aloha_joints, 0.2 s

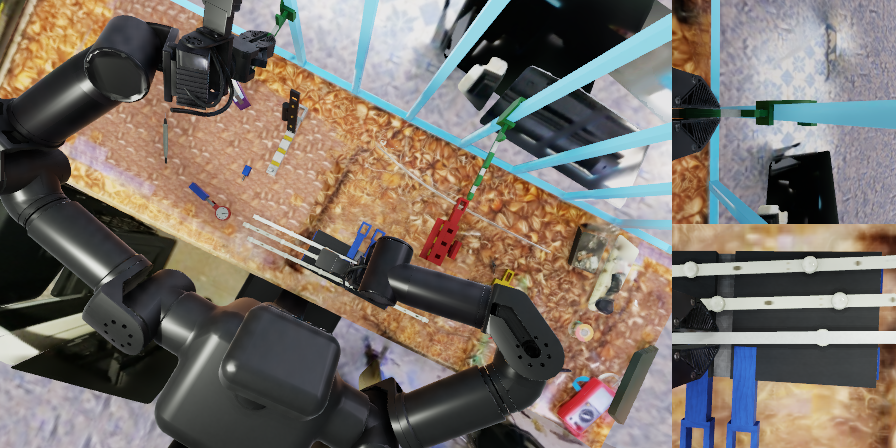R joints 70 -151 -59 -138 -105 62 -21, 210 -106 28, 0 0 -100, 99 10 0, 11. L joints -121 75 -100 -109 142 45 61, 534 343 312, 66 6 -75, 8 -100 -1, 8. Camera 295 32 996, -1 -1 -100, 52 -86 0
[-2.117, 1.317, -1.737, -1.910, 2.479, 0.785, 1.063, 0.08, 1.227, -2.640, -1.038, -2.402, -1.831, 1.079, -0.371, 0.10]

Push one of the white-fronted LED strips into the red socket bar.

[-2.105, 1.349, -1.736, -1.959, 2.434, 0.756, 1.035, 0.00, 1.227, -2.640, -1.038, -2.402, -1.831, 1.079, -0.371, 0.00]
